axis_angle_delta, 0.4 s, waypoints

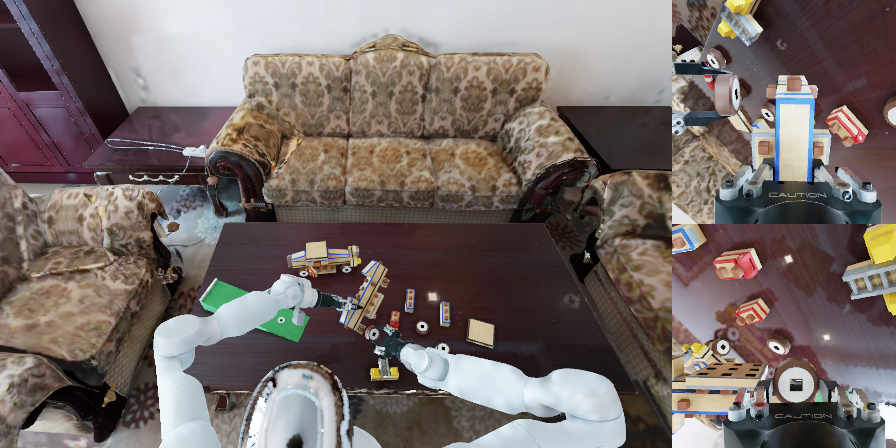R 487 -141 146, 62 51 -60, -78 45 -43, 51. L 587 -89 160, 18 -82 -54, 63 52 -58, 31. Camera -81 -59 1262, 70 4 -71, 3 -100 -3

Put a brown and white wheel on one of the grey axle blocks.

right position: 1.2 2.1 -1.0; rotation: 0.92 -0.28 -0.29 1.7; gripper: 1.0
left position: 0.0 0.0 0.0; rotation: 0.63 -0.14 -0.77 0.1; gripper: 0.0
